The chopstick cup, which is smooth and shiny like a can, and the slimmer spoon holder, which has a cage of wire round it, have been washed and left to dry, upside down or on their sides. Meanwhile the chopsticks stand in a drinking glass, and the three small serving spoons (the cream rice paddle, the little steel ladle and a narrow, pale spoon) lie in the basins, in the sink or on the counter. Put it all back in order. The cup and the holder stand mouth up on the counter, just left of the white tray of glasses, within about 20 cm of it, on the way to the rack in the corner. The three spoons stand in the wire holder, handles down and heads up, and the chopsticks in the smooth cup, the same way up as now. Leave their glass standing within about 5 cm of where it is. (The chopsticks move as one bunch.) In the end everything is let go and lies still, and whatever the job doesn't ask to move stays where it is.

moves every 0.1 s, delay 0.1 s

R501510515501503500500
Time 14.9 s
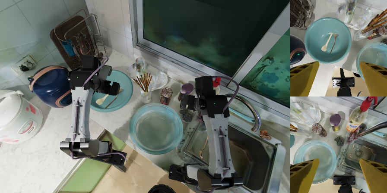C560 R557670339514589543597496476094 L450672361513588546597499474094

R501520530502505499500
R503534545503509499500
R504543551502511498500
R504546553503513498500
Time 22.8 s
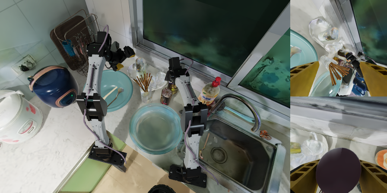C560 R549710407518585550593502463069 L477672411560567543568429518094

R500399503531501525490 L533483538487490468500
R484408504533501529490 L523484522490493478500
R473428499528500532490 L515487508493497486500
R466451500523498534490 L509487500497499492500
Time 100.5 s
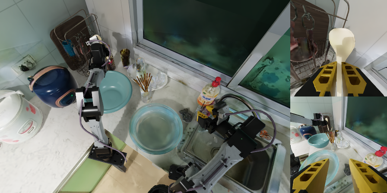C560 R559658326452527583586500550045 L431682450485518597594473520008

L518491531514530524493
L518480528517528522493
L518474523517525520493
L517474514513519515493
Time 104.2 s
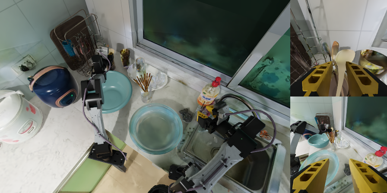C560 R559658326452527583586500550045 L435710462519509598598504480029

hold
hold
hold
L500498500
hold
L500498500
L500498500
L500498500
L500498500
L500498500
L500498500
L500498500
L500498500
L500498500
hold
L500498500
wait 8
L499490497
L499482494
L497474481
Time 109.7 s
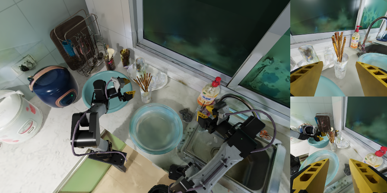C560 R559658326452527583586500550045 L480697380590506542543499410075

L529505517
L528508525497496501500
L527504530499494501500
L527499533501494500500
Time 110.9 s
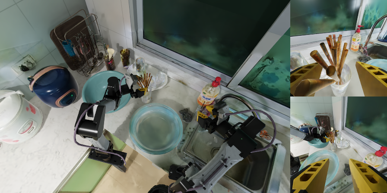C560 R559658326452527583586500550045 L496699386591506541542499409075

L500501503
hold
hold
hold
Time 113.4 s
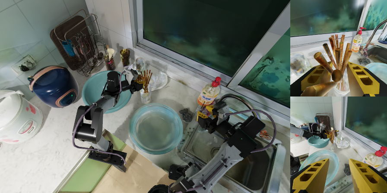C560 R559658326452527583586500550045 L496691388590511543543495410031

L499441497507500498490
L499442496507500498490
L498442495506500498490
L498442494506500498490
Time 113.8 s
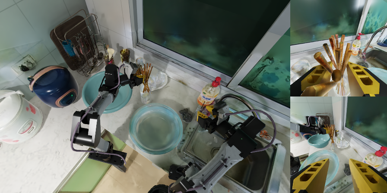C560 R559658326452527583586500550045 L496679389590511543543495410031

L498441494507500498490
L498441494507501498490
L498442493507501498490
L499443492507501498490
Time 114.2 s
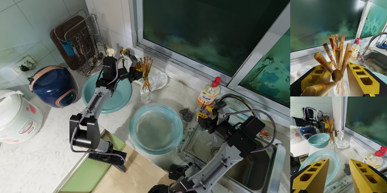C560 R559658326452527583586500550045 L496666389590511543543495410031

L499456491506501498490
L499469491506501498490
L498480491504501499490
L498482491504501499490
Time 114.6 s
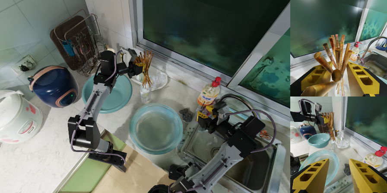C560 R559658326452527583586500550045 L496658390590509543543496410031

L498481491505501499490
L499480491505501498490
L499482491505501498490
L500486493504501499490
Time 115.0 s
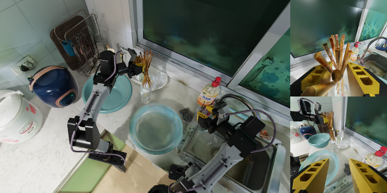C560 R559658326452527583586500550045 L496656389590509543543497410031

L500492496
hold
L500503500
L500503501
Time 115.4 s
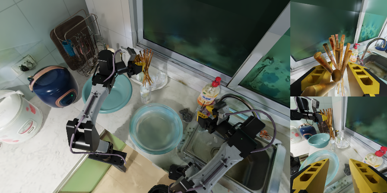C560 R559658326452527583586500550045 L496653387590506542542500409031

L500503501
L500503501
L500503501
L500503501
L500503501
L500503501
L500503501
L500503501
L500503501
L500503501
L500503501
L500503501
L500503501
L491496513499495500490
L481489525499489501490
L469480542500482501490
L461473553503477502490
L455475561503473503490
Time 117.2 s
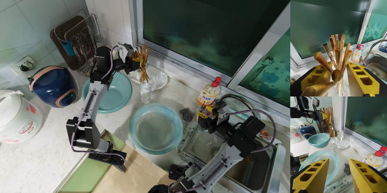C560 R559658326452527583586500550045 L491650393586508550550499414031

L453478564502471503490
L452484569502469503490
L452489571502469503490
L455499573501468502490
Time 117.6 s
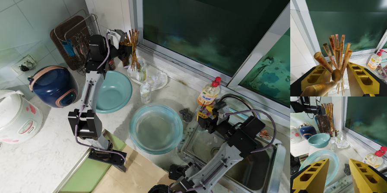C560 R559658326452527583586500550045 L479643413570509571571502430031

L457506574501468501490
L462516574500468500490
L465519574501468499490
L469523571501469498490
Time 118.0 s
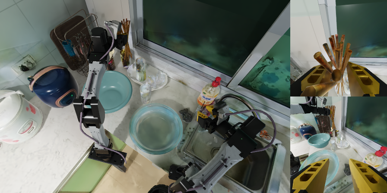C560 R559658326452527583586500550045 L469647435547510588588503453031

L472525567501470497490
L479524558502473497490
L482521550503475497490
L486509531503482498490
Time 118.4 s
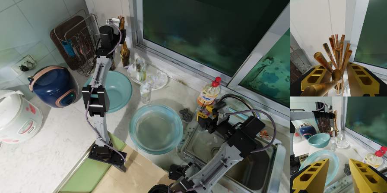C560 R559658326452527583586500550045 L463658456523510597597501477031

L489499516503488499490
L492490505503493499490
L495486503504496499490
L497491503503497500490
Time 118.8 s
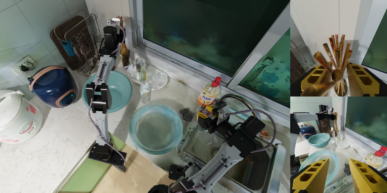C560 R559658326452527583586500550045 L461661462513510599599500487031

L498493503502497500490
L498496503
L500501502
L501505502
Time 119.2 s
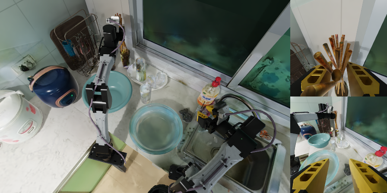C560 R559658326452527583586500550045 L460658462510507599599501490031

L502506502
L501505501
hold
hold
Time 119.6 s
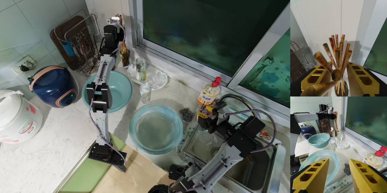C560 R559658326452527583586500550045 L460659463510508599600501490031

hold
L502504500
L503510500
L503517500
L502527500
L500530499
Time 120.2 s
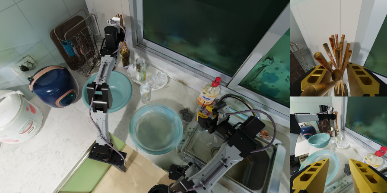C560 R559658326452527583586500550045 L461661464510506599599501490031

L499525497
L499516496
L499508495
L499498495
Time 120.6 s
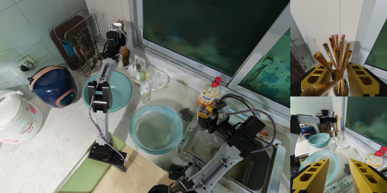C560 R559658326452527583586500550045 L461669464510509599599501490031

L499496495
L499497495
L499496495
L499492495
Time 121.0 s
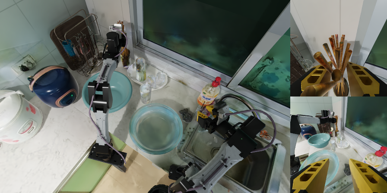C560 R559658326452527583586500550045 L461672464510510599599501490031

L499487495
L500485495503500500490
L500488496
L500495499
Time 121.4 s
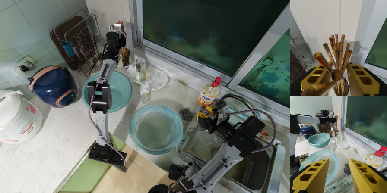C560 R559658326452527583586500550045 L461669463510508599600501490031

L500503501
L500507502
L500507502
L500507502
L500507502
L500507502
L500507502
L500506502
L500507502
L500506502
L500506502
L500506502
L500506502
L500506502
L501519502
L501532503
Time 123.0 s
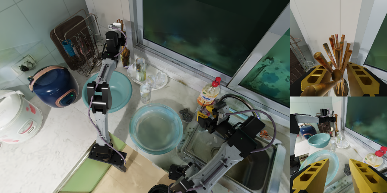C560 R559658326452527583586500550045 L461667463510506599600501490031

L501544504
L501547504
L501548504
L501548503
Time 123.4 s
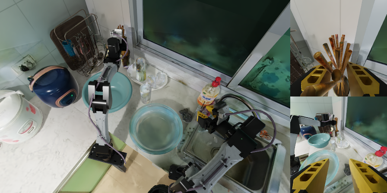C560 R559658326452527583586500550045 L461679463510506599600501490031

L501543503
L501536502
L501527502
L501521501
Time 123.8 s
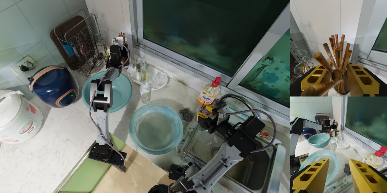C560 R559658326452527583586500550045 L461693464510508599600501490031

L501518501
L501518501
L501515501
L501511501
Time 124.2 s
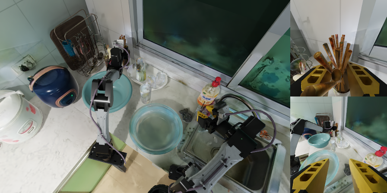C560 R559658326452527583586500550045 L461697464510507599600501490031

L501505501
L501503501
L501503501
L501503501
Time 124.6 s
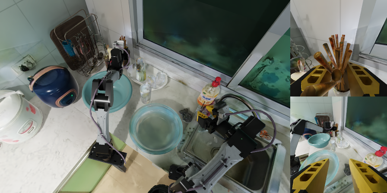C560 R559658326452527583586500550045 L461699464510508599600501490031

L501502500
L501502500
L501502500
L501502500
L501502500
L500502500
L500502500
L500502500
L500502500
L500502500
L500502500
L500502500
L500502500
L500502500
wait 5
L500502500499501500540
L500502500499501500540
L500501500499500500532
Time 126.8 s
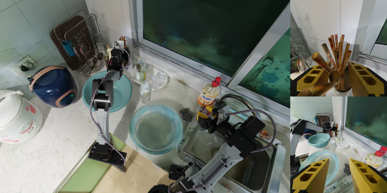C560 R559658326452527583586500550045 L461699464510508599600501490053

L500498500
L499496500
L499495500
L500494500
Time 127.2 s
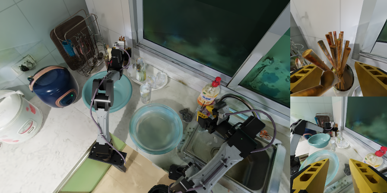C560 R559658326452527583586500550045 L461701464510509599600501490070

L499488496
L499481492
L498475481
L497466470
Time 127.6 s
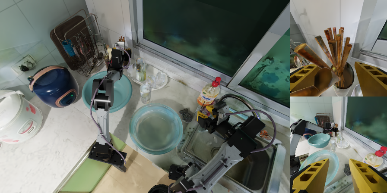C560 R559658326452527583586500550045 L461703463510512599600501490070

L496450459506500499500
L495439452508500499500
L495436448508500499500
L495439446508500499500
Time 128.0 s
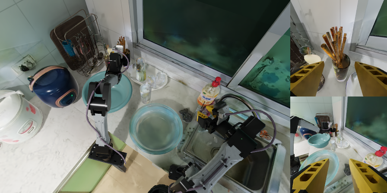C560 R559658326452527583586500550045 L460699450509515598600501490070

L495447451507500499500
L496454455506500499500
L497467471504500499500
L499477484503500499500
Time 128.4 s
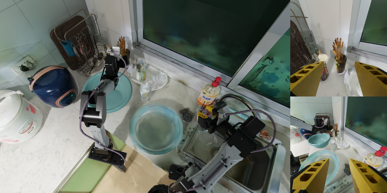C560 R559658326452527583586500550045 L458687436509511599600501490070

L500484493
L500488494
L500486494
L500486494503500499500
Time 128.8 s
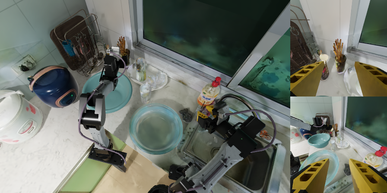C560 R559658326452527583586500550045 L458685434509511599600501490070

L500485495503500499500
L500487496
L500493498
hold
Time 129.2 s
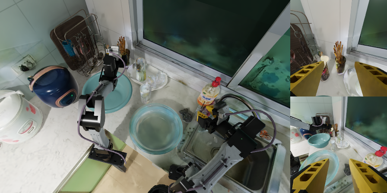C560 R559658326452527583586500550045 L458682433509509599600501490070

hold
hold
hold
hold
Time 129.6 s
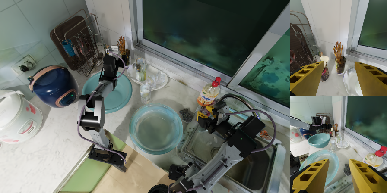C560 R559658326452527583586500550045 L458682433509508599600500491070

hold
hold
hold
hold
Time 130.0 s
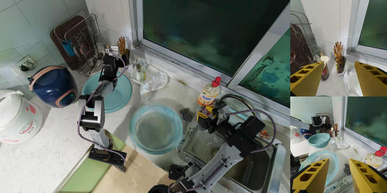C560 R559658326452527583586500550045 L458682433509508599600500491070

hold
hold
hold
hold
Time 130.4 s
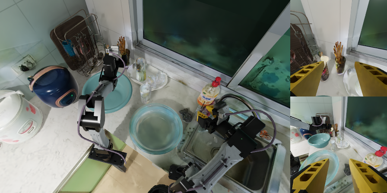C560 R559658326452527583586500550045 L458682433509508599600500491070

done
